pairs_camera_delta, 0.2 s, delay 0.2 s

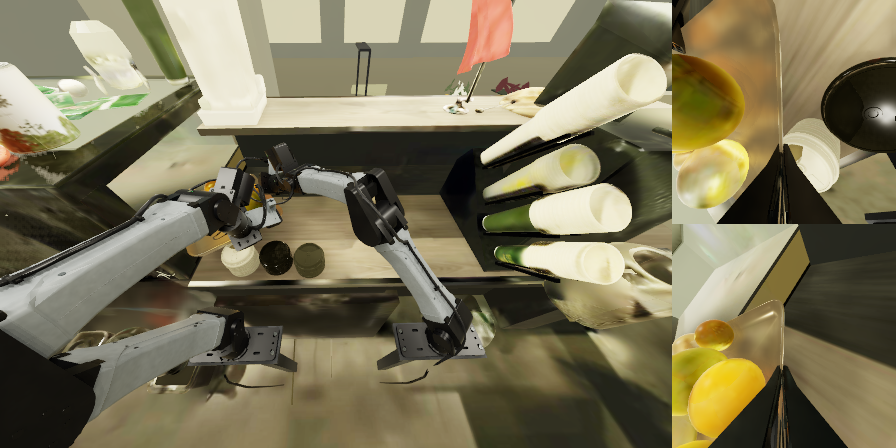R -263 -132 686, -74 1 67, 67 -7 74, 3. L -255 25 549, -22 20 95, 50 86 -6, 3. Camera 553, 0 -65 -76

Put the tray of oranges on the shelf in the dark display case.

R: position x=+17 y=+2 z=-16 rotation rx=-0.1 ry=+0.3 rz=-0.7 grip=+19 | L: position x=+0 y=+0 z=+0 rotation rx=-0.1 ry=+0.5 rz=-0.7 grip=-3
